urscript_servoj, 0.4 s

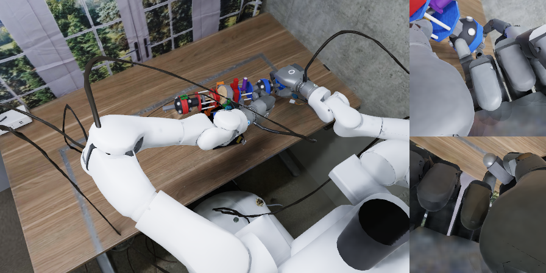R joints -104 -67 18 -143 -43 -42 15, 464 -344 183, 40 -18 -90, -84 32 -44, 14, tips -54 -142 232, -54 -165 234, -24 -130 145, -1 -129 144, 15 -131 138. L joints -52 25 129 -125 86 9 -13, 435 -183 249, 90 -28 -35, -29 -96 3, 32, tips -56 148 222, -57 189 221, -26 152 124, -7 162 127, 13 158 114. Camera -15 290 1093, 42 -27 -87, -54 -84 0
servoj([-1.8206, -1.1761, 0.3166, -2.4945, -0.7480, -0.7385, 0.2598]) # right
rq_move(218) # right
set_thumb([-0.054, -0.142, 0.232]) # right
set_index([-0.054, -0.165, 0.234]) # right
set_middle([-0.024, -0.130, 0.145]) # right
set_ring([-0.001, -0.129, 0.144]) # right
set_little([0.015, -0.131, 0.138]) # right
servoj([-0.9118, 0.4305, 2.2480, -2.1885, 1.5089, 0.1530, -0.2266]) # left
rq_move(168) # left
set_thumb([-0.056, 0.148, 0.222]) # left
set_index([-0.057, 0.189, 0.221]) # left
set_middle([-0.026, 0.152, 0.124]) # left
set_ring([-0.007, 0.162, 0.127]) # left
set_little([0.013, 0.158, 0.114]) # left

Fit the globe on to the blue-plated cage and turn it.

servoj([-1.7133, -1.2433, 0.4841, -2.4102, -0.4469, -0.5807, 0.5492]) # right
rq_move(255) # right
set_thumb([-0.054, -0.142, 0.233]) # right
set_little([0.015, -0.132, 0.138]) # right
rq_move(163) # left
set_index([-0.056, 0.188, 0.221]) # left
